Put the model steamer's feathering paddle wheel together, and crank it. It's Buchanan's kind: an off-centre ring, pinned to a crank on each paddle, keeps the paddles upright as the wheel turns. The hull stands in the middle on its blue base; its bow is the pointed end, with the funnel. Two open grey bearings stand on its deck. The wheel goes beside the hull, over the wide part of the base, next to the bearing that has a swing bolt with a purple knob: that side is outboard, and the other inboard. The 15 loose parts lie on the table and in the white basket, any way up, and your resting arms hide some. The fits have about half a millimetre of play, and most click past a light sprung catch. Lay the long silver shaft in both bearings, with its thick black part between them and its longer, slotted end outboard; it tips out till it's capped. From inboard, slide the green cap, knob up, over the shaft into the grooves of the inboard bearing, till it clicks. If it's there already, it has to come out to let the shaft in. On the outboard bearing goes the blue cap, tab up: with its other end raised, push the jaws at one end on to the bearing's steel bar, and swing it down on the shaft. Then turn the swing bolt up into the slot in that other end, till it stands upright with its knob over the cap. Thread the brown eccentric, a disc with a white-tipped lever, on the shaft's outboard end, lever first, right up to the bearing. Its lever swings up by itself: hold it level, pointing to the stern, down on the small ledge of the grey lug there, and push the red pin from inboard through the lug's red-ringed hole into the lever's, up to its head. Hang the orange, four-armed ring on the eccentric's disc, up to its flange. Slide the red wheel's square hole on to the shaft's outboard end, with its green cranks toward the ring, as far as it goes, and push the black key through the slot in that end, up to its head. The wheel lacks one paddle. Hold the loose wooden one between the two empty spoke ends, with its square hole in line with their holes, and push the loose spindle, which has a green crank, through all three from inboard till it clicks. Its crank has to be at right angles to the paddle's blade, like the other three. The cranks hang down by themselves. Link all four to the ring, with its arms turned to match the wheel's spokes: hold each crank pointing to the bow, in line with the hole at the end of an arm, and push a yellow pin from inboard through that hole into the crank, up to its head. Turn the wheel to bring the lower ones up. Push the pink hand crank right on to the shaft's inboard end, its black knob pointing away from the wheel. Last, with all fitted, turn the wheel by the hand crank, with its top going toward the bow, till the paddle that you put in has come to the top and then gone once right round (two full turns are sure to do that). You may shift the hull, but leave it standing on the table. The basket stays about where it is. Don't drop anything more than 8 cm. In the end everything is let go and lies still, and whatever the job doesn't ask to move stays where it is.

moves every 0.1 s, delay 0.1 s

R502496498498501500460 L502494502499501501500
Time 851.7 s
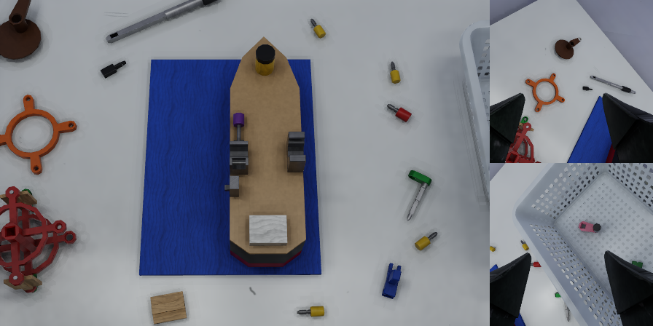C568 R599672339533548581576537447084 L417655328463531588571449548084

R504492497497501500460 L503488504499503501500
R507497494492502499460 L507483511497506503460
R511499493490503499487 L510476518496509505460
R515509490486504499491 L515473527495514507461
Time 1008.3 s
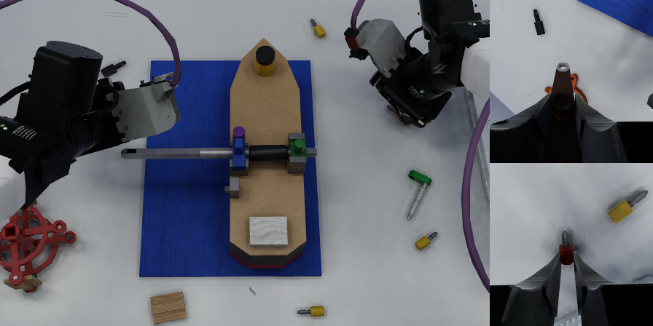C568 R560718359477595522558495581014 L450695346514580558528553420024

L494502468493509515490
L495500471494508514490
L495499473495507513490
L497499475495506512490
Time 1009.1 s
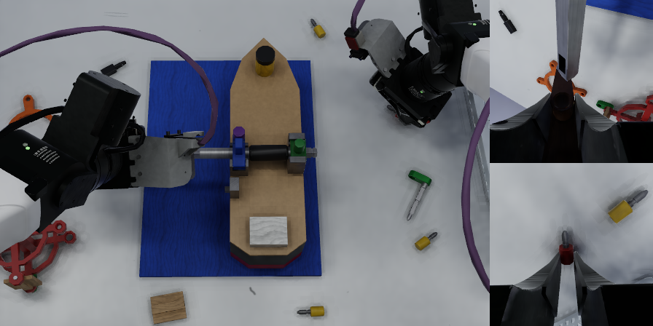C568 R560718359477595522558495581014 L453696333505588547503547412024

L503495495500500504490
L503495498501498502490
L505496499501498502490
L504497499500497502490
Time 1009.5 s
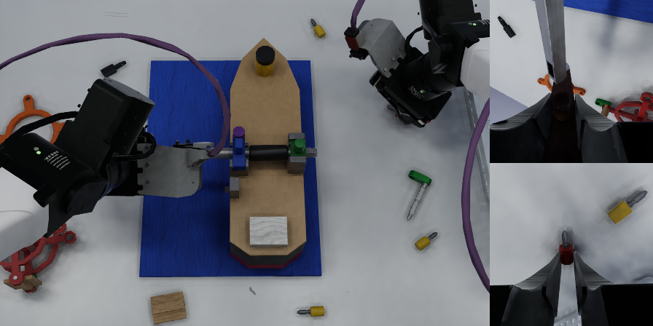C568 R560718359477595522558495581014 L455695332504588547500547412024

L504498499500497501490
L504497499500496501490
L503497498501496501490
L503497498501497501490
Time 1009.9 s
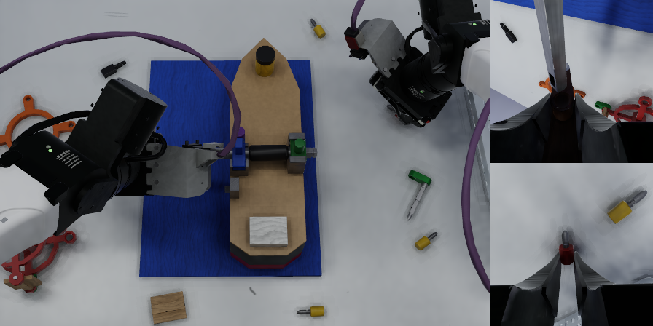C568 R560718359477595522558495581014 L457695332504588547500547412024

L501497498501497501490
L498497499501497501490
L497497500501496501490
L497497500501497501490
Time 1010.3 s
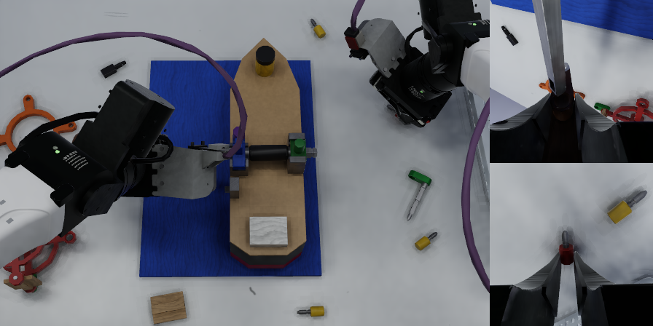C568 R560718359477595522558495581014 L459695332504588547500547412024

L497497500501497501490
L497497499500497501490
L497497499500497501490
L497497499501497501490
L497498499501497501490
L497498499500497501490
L497498499500497501490
L497498499501497501490
L497498498501497501490
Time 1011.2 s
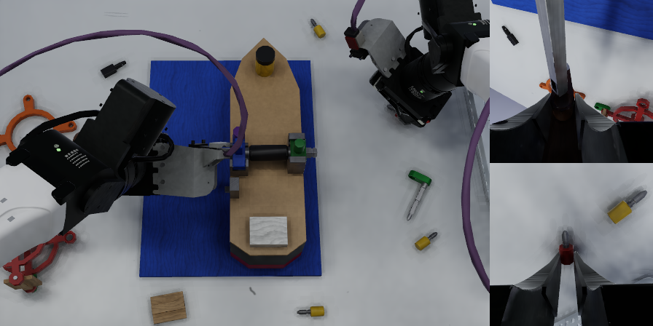C568 R560718359477595522558495581014 L459695332504588547500547412024

L497498498501497501490
L501498499500498501490
L505499500
L506499500
L506498500
L504497499501497501490
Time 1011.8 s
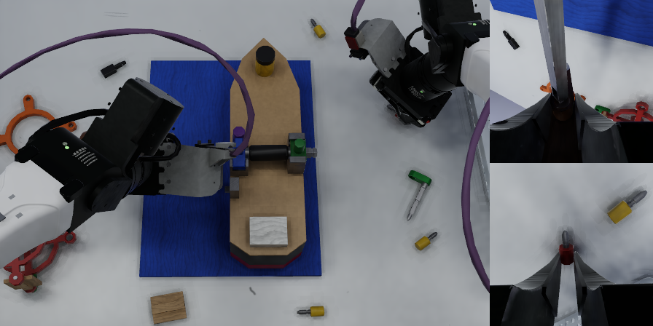C568 R560718359477595522558495581014 L461696332505589546499546411024

L504496499501496502490
L504496499501496502490
L504496499501495502490
L503497498501495502490
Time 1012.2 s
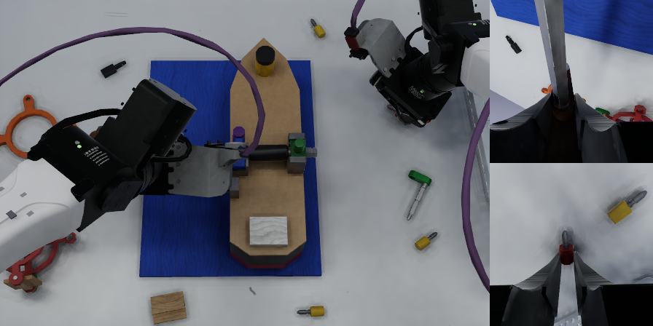C568 R560718359477595522558495581014 L464695332504588547499547412024

L503497498501495502490
L500497498501495502490
L498497498501496501490
L495497499501496501490
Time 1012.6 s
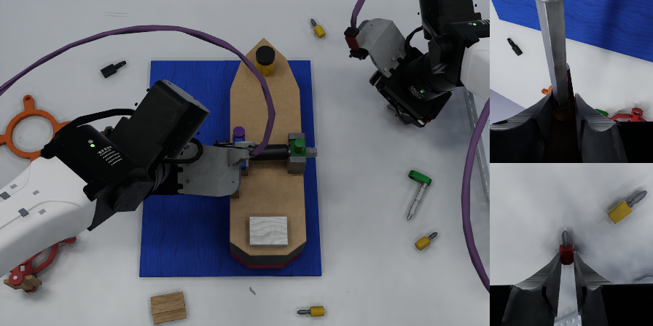C568 R560718359477595522558495581014 L466695332503588547500547412024

L495498498500496501490
L495497498500497501490
L495497498500497502490
L496497499501497502490
L496497499501497501490
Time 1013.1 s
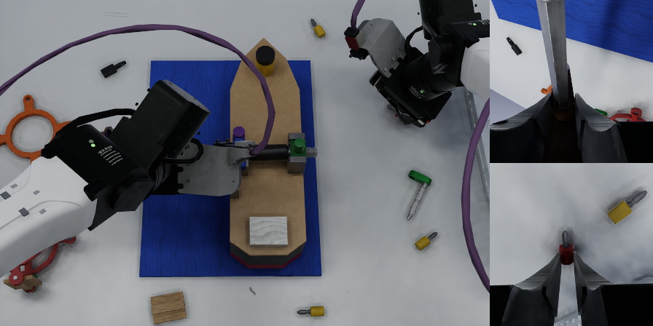C568 R560718359477595522558495581014 L466695332503588547500547412024

L496498499501497501490
L496498499501497501490
L496498499501497501490
L496498499501497501490
L496498499501497501490
L496498499501497501490
L497498499
L498498498
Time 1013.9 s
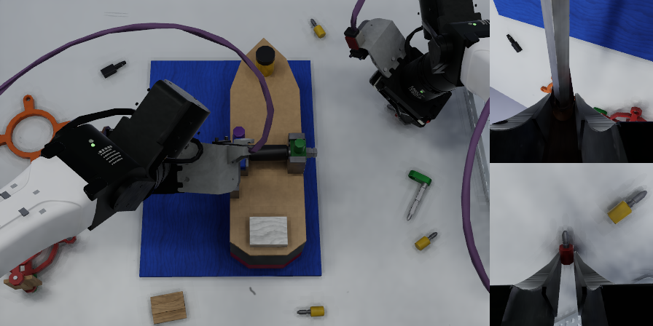C568 R560718359477595522558495581014 L465695332502588548502548412024

L499499498
L499499499
hold
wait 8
L507499500
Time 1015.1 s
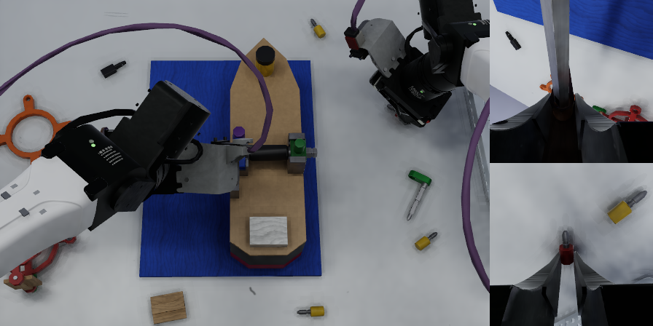C568 R560718359477595522558495581014 L465695332501588548502548412024

L513499500
L519499501
L522501502
L521502502
L520502502
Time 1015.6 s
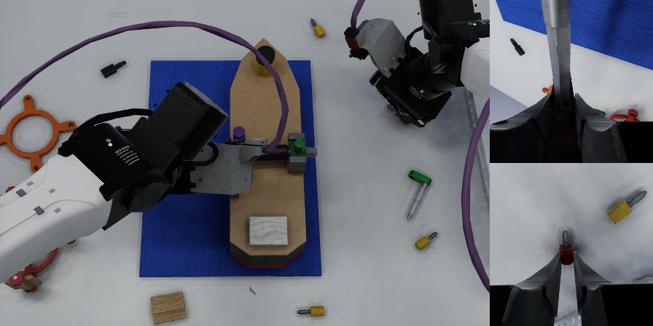C568 R560718359477595522558495581014 L470694332501588548502548412024

L520501501
L521501502
L521501501
L519501501
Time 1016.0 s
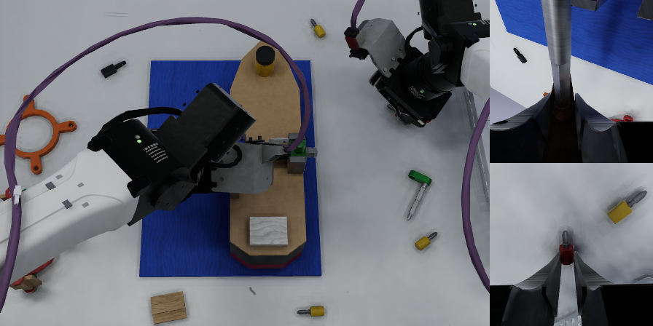C568 R560718359477595522558495581014 L476694332501588548502548412024

L515501502
L512501501
L511501501
L512501501
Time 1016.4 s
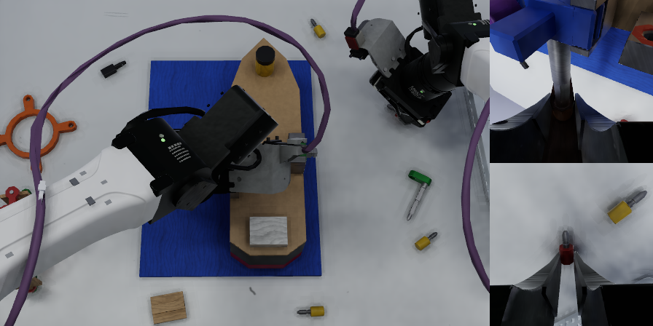C568 R560718359477595522558495581014 L480694332501588548502548412024

L510502501
L509502501
L507502501
L506501501
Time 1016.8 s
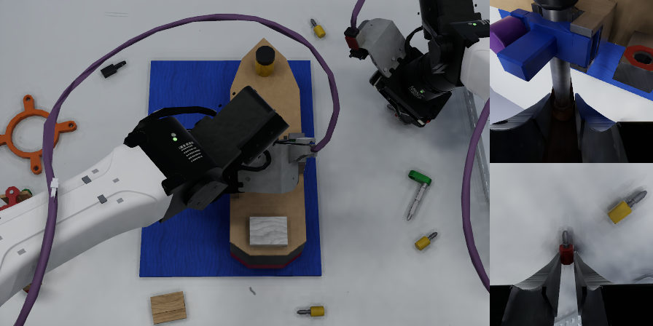C568 R560718359477595522558495581014 L483694332500588548503548412024

L504501501
L503501501
L502501501
L502501501
L502501501
L503501501
L502501501
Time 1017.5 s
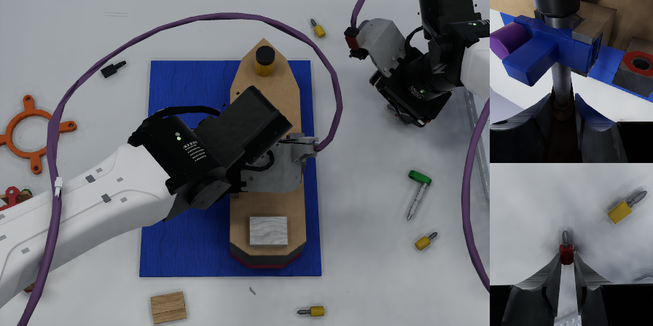C568 R560718359477595522558495581014 L483694332500588548503548412024

L502501501
hold
hold
L501501501500500501519
L501501501500500501519
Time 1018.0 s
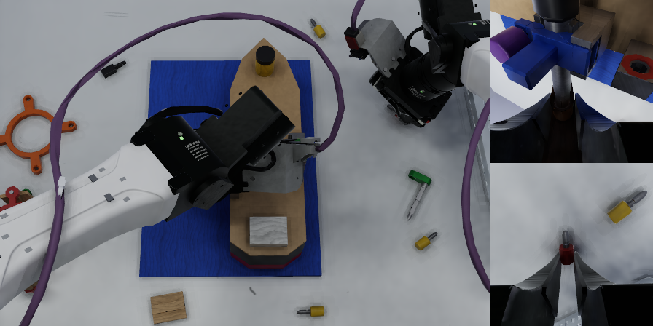C568 R560718359477595522558495581014 L484694332500588548503548412024

L500501501500500500518
L499502500
L499504499
L499504499
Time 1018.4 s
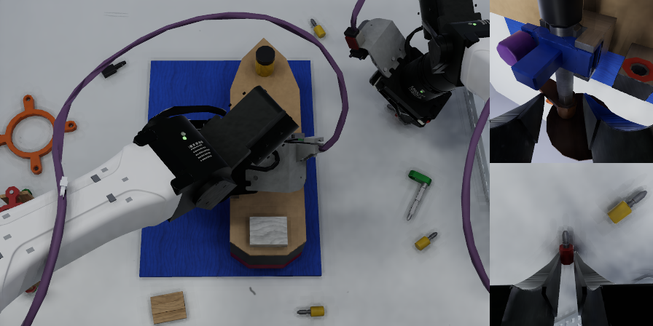C568 R560718359477595522558495581014 L485694333500587549502549413041

L499504499
L498494493
L498485488
L498477483
L497470480
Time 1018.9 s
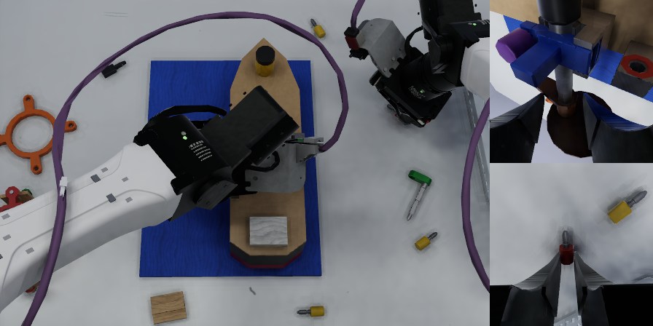C568 R560718359477595522558495581014 L484693332500588548502548412041

L496468480
L495469483
L494473486499496499500
L492477489499494499500
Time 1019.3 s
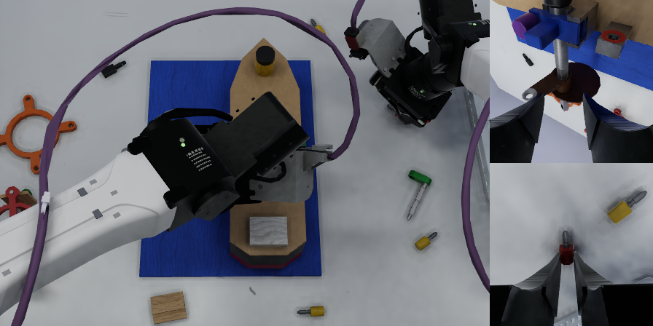C568 R560718359477595522559495581014 L486685327501588548501548412041

L490481492499491497500
L490485494498489496500
L489488497498486495500
L490488500498484494500
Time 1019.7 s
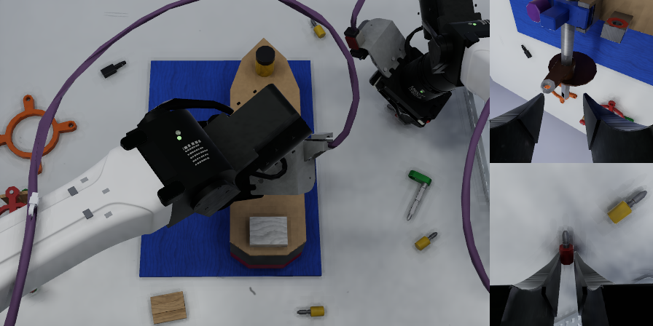C568 R560718359477595522559495581014 L485680326500588547509547412041

L489491504497481493500
L488495505495478492500
L488500507494476491500
L489502506493475491500
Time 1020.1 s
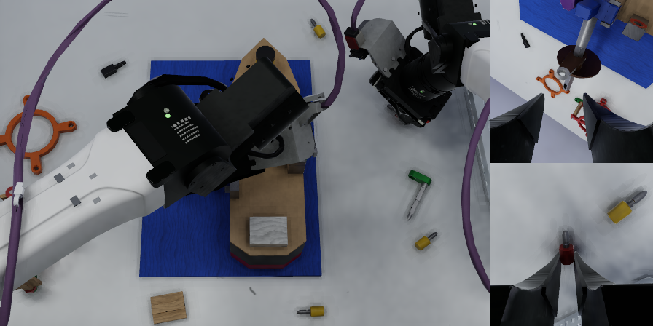C568 R560718359477595522559495581014 L484675328498588547530546416041

L490502504493474490500
L492501504493474489500
L492502503493475489500
L492503502493476489500
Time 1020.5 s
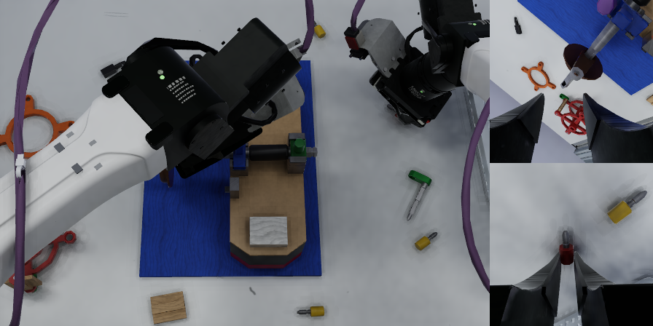C568 R560718359477595522559495581014 L482673332496589545551540424041

L492504502493477489483
L493505501493478490483
L494505502493479490487
L495506502493479490500
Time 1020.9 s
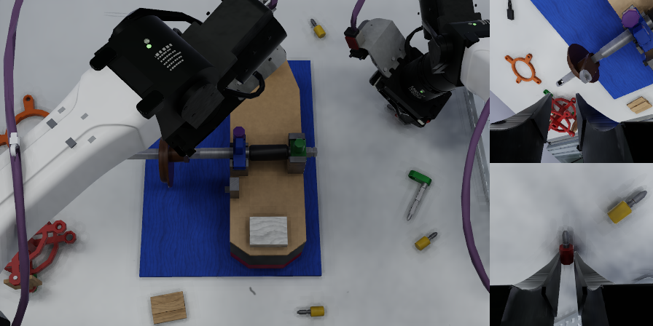C568 R560718359477595522559495581014 L481672334495591541570533436025

L495506503493478489500
L495506504493477489500
L494507504493475488500
L495507505493475488500
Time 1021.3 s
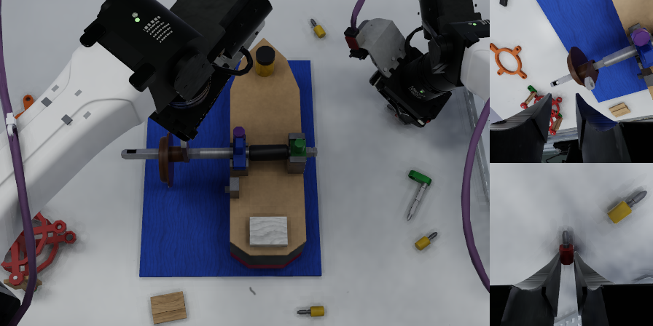C568 R560718359477595522559495581014 L480672337496592538584524451025

L495508503493475488500
L496507504493476488500
L497507503494478489500
L497506503494480489500
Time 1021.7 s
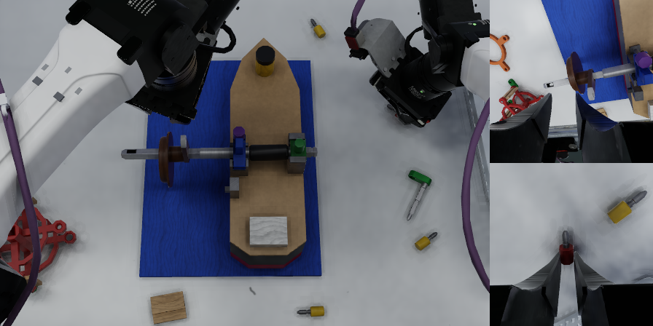C568 R560718359477595522559495581014 L478673340497594534596513474025

L497506502494482490500
L498505502494484491500
L498505501495486492500
L498505501495488493500
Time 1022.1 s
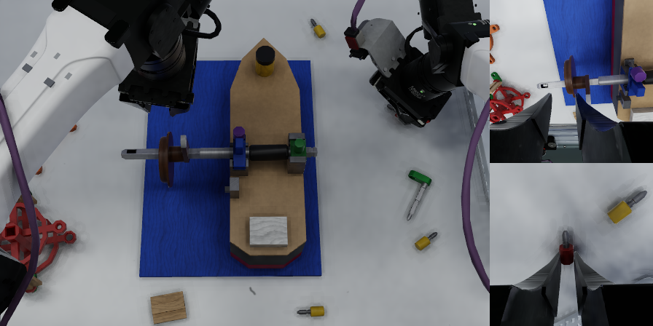C568 R560718359477595522559495581014 L477674342498595532599506488025

L498505499495490494500
L498505500495491495500
L498505500496493496500
L499505499496495496500
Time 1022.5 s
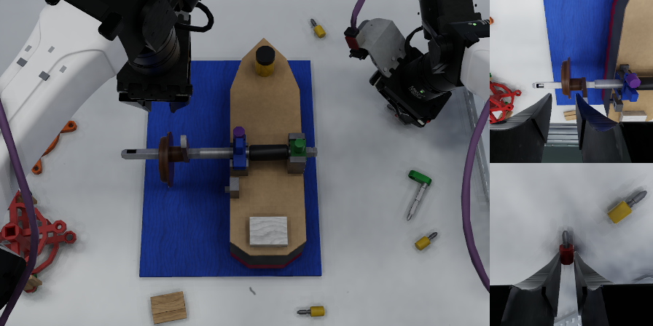C568 R560718359477595522559495581014 L477674343499595530600501498025

L498504498496497497500
L498504498497498498500
L498504498497498498500
L498504498497499498500
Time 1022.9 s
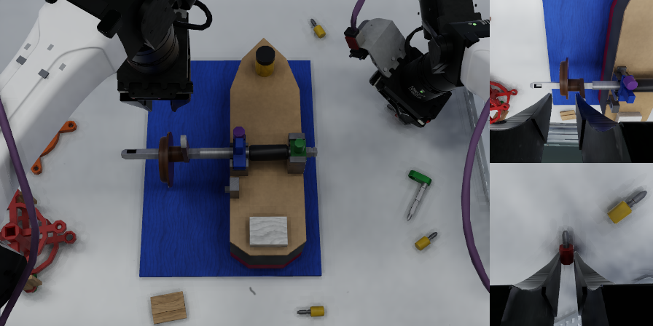C568 R560718359477595522559495581014 L477674343500595530600500500025

L498504498497499498500
L498504498497499499500
L498504498497499499500
L498504498497499499500
L497504498497500499500
L497504498497500499500
L498504498497500499500
L498504498497500499500
L498504498497500499500
L498504498497500499500
L498508499495500500500
L498513499494500500500
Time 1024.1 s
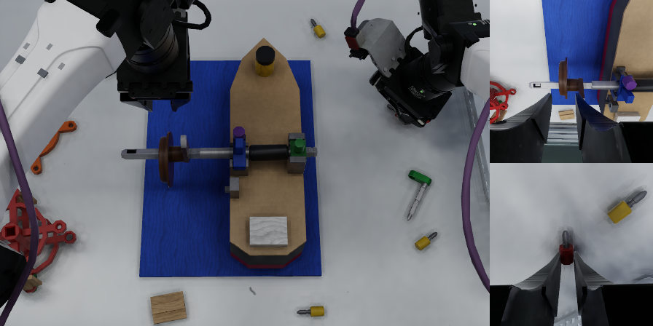C568 R560718359477595522559495581014 L477674343501596529600499501025

L498520499490500500500
L498523497489500499500
L498520496489500499500
L498517495490501499500
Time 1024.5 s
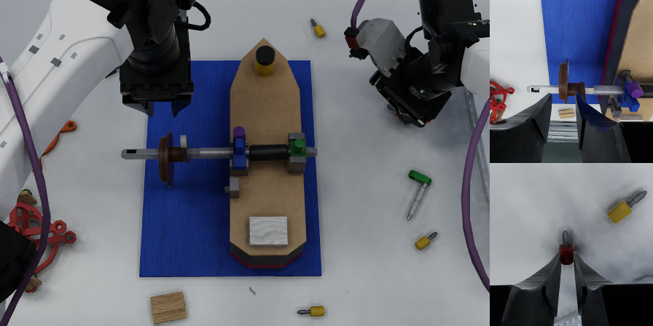C568 R560718359477595522559495581014 L476680343500598522600500502025

L499514495491501499500
L499512495492502498500
L499509496494502498500
L498508496494502499500
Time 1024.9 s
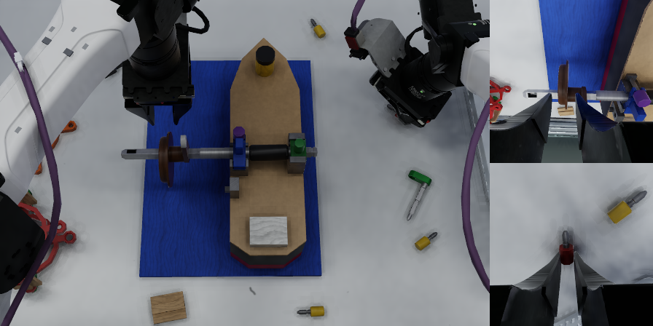C568 R560718359477595522559495581014 L476684343500599514600499504025

L498509496494502499500
L498511495493502500500
L498510496494503500500
L498507496495503500500
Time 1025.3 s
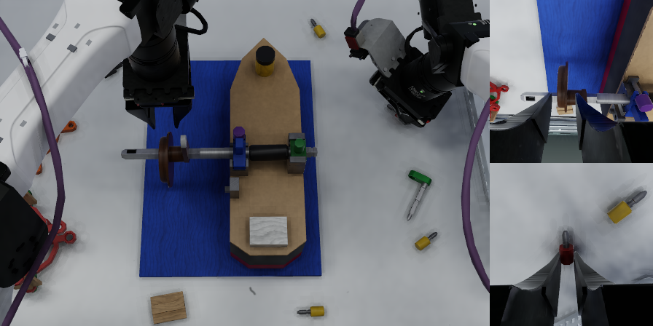C568 R560718359477595522559495581014 L476686343500599511600499504025

L498503497496503499500
L498501497497502499500
L498500497497502499500
L498501497498502500500
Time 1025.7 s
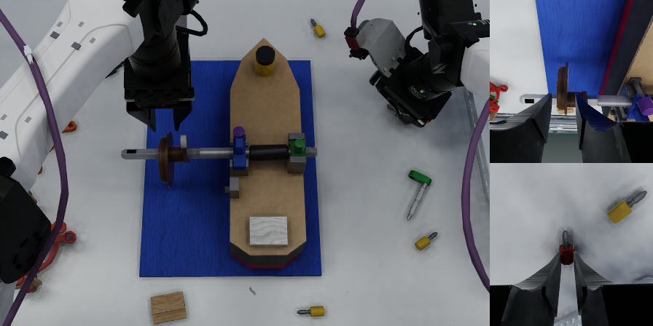C568 R560718359477595522559495581014 L476687342500600509600499504025

L498501497498503500500
L498501497498503500500
L498501497498503499500
L498501497498502499500
L498501497498502500500
L498501497498502500500
L498501497498502500500
L498501497498502500500
L498501497498502499500
L500505498
L501509498498501500500
L501513498
L501517497497501500500
L501521495496502500500
L500522494496502500500
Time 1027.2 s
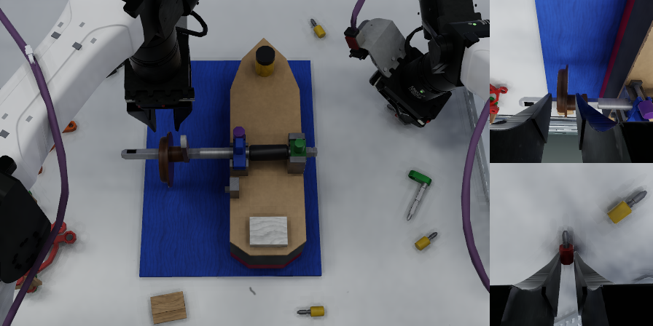C568 R560718359477595522559495581014 L476689343500600508600499504025

L501521495496502500500
L501519495496503500500
L501516496497503500500
L501517494497503500500
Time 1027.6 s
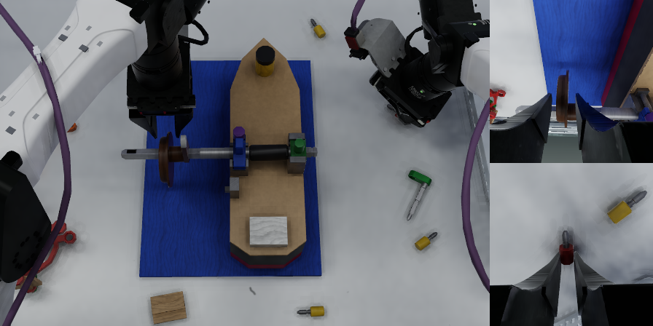C568 R560718359477595522559495581014 L476693342500600507600500504025

L500518493496503500500
L500518492496503500500
L501513494497503499500
L500511494497503499500
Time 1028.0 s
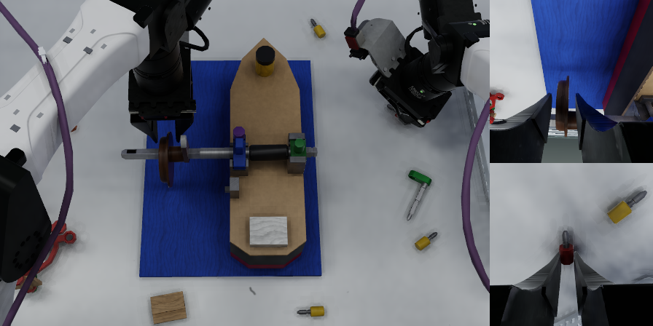C568 R560718359477595522559495581014 L476696342499600506600500504025

L500508495497503500500
L500507495497503500500
L500506494497503500500
L500506494497503500500
L500506494497503500500
L499506494497503500500
L499506494497503500500
L499506495497503500500
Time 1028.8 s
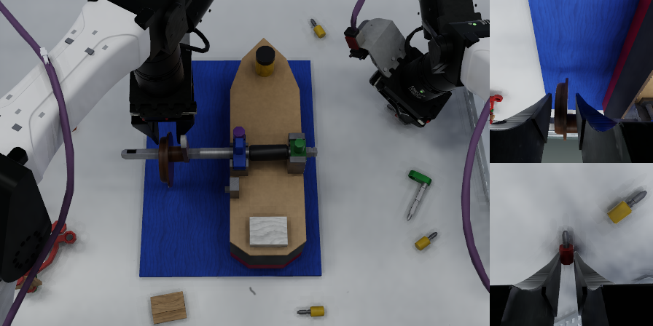C568 R560718359477595522559495581014 L476697342500600505600500504025

L499506495497503500500
L499506495498502500500
L499506495498502500500
L499506495498502501500
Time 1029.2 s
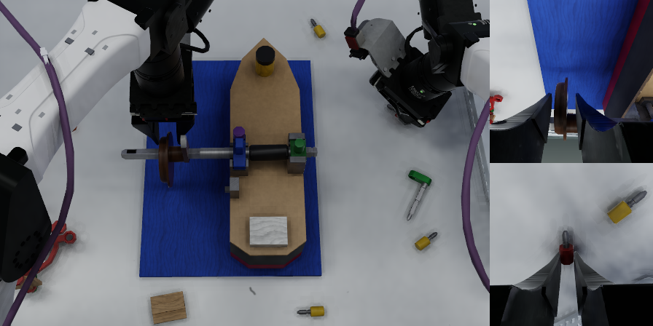C568 R560718359477595522559495581014 L476697341500600505600500503025

L499505495
L499504496
L500504496
L500504496
L500504496
L500504496
L500504496
L500504496
L500504496
L500503497
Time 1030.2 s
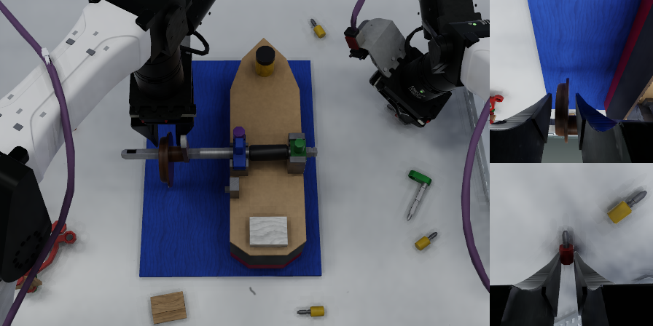C568 R560718359477595522559495581014 L476698341500600504600500502025

L501501499
hold
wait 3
L501500500500500499495
L501500500500500499495
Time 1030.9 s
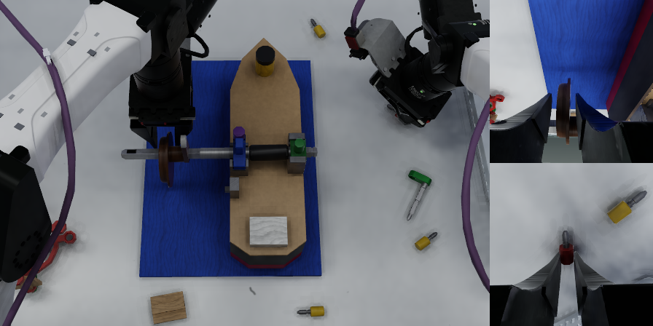C568 R560718359477595522559495581014 L476698340499600503600501502024

L501500500500500499494
L500500500500500500494
L500500500500500500494
L500500500500500500494
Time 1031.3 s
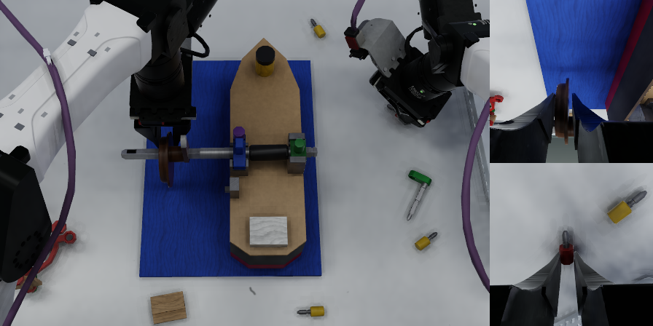C568 R560718359477595522559495581014 L476698340500600503600500501016

L500500500500500500495
L500500500500500500495
L500500500500500500495
L500500500500500500495
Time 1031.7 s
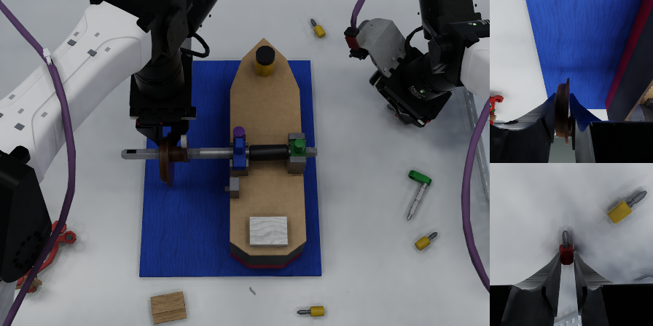C568 R560718359477595522559495581014 L476698340500600503600500501013

L500498501503499501507
L500496502507499501500
L501493503511499501500
L501490505515499501500
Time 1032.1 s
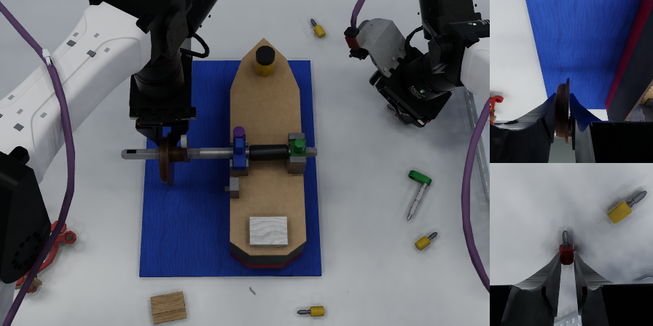C568 R560718359477595522559495581014 L476698340500600505600499501013

L503487506518498502500
L504485506520498502500
L506484506520497501500
L507483505520497500500
